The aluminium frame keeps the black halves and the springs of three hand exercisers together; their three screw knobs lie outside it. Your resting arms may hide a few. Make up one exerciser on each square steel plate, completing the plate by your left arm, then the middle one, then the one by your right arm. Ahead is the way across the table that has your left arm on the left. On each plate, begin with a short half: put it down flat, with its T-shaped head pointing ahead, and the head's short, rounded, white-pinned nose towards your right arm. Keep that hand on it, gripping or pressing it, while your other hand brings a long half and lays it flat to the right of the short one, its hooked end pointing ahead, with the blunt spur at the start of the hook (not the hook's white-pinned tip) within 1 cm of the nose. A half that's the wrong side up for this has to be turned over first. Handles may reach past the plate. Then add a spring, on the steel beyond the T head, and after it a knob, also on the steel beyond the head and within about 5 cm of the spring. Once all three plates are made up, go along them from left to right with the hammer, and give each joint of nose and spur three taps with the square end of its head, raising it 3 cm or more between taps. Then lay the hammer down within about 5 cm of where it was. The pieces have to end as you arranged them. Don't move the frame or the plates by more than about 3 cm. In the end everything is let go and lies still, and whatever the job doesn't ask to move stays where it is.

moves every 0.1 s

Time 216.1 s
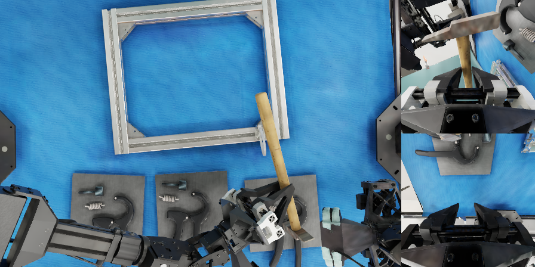C588 R575686220501600501492499600037 L538677235583523551466593514022

L500476498
L500480498498501498490
L501481498498501497490
L501483498498501497490
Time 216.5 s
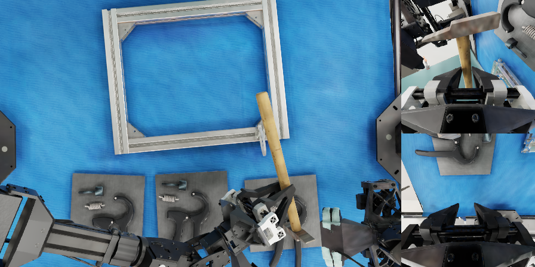C588 R575686220501600501492499600037 L537676235583523551465593514022

L501483499498500497490
L501483499498500497490
L501486499
L500492499
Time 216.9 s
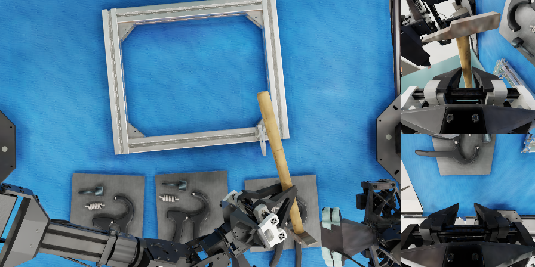C588 R575686220501600501492499600037 L538672234583522551467593513022

L500497499
hold
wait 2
L496498502501500502490
L492497506502500505490
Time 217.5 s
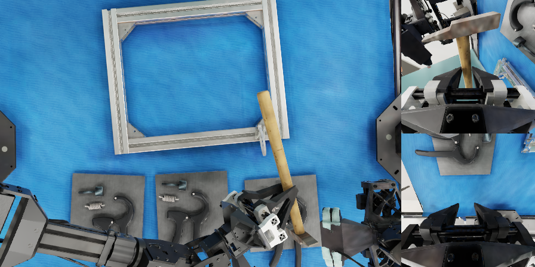C588 R575686220501600501492499600037 L537670235583522551467593513022

L484492514504499510490
L477493521504497513490
L470498527504496516490
L467505533504496517490
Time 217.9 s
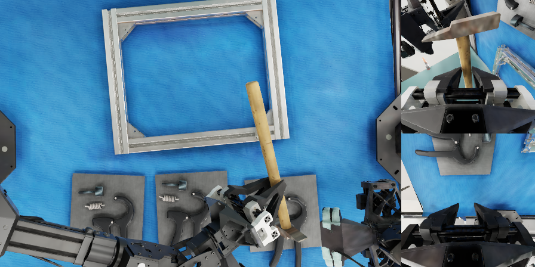C588 R575686220501600501492499600037 L530666239579532553454587517022

L474510529503496514490
L473512528503497514490
L469513528504497516490
L473511523503498513490
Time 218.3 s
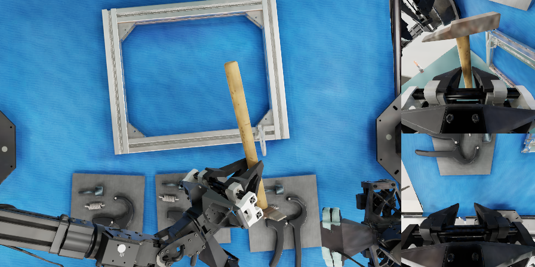C588 R575686220501600501492499600037 L521666246573540556442579518022

L472512525502498514490
L467513526502498516490
L472513523502498513490
L470514524501498514490
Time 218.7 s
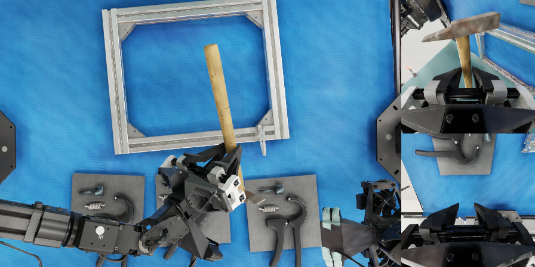C588 R575686220501600501492499600037 L511665253565550558431570518022

L466516525502499516490
L471515522501499513490
L469515522500499513490
L465516522500500515490
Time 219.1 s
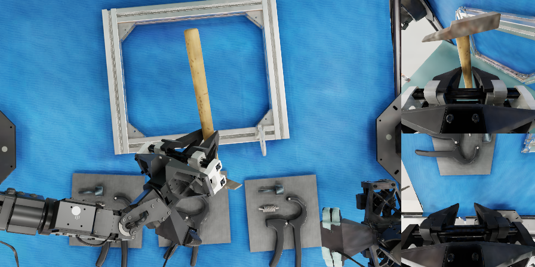C588 R575686220501600501492499600037 L501665259558557558422560519022

L470516519500500513490
L469517519499499513490
L464518520499500515490
L469517517499500513490
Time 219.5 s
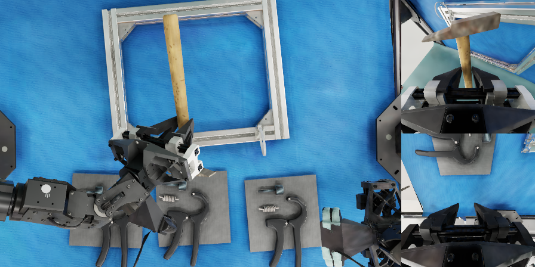C588 R575686220501600501492499600037 L491665264551565556416551518022

L468516517498500513490
L463518518498501514490
L468518515498500512490
L467519515497500512490
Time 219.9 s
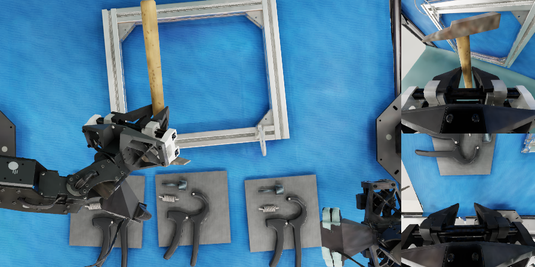C588 R575686220501600501492499600037 L480665269545571554411543518022

L462522515497501514490
L467521514497500512490
L468527513497500513490
L465533512497501515490
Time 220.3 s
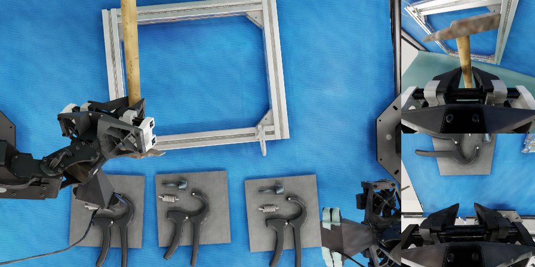C588 R575686220501600501492499600037 L471666272540576551408536518022

L466535511497501516490
L465538511496500517490
L464541510495500518490
L462543509495500519490
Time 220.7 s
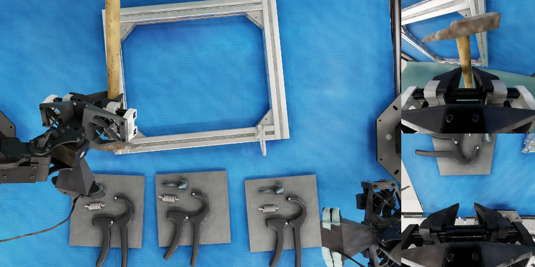C588 R575686220501600501492499600037 L459674276527584546404521518022

L461544509494499519490
L461545507494499519490
L460546507493499520490
L469538505495499516490
